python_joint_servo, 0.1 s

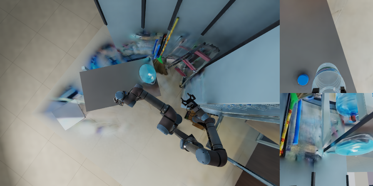R joints 134 -84 124 -191 -49 -19, 197 410 228, 2 93 -36, -100 2 0, 87. L joints 202 -65 62 -87 -90 -27, -370 787 200, 0 0 -100, -66 -75 0, 28. Camera -272 614 1488, 6 9 -99, 82 -58 0
right.servo_j([2.346, -1.463, 2.159, -3.334, -0.859, -0.332])
right.gripper.move(0.087)
left.servo_j([3.520, -1.132, 1.090, -1.523, -1.573, -0.464])
left.gripper.move(0.028)

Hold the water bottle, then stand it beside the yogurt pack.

left.servo_j([3.454, -1.164, 1.106, -1.498, -1.572, -0.469])
left.gripper.move(0.000)
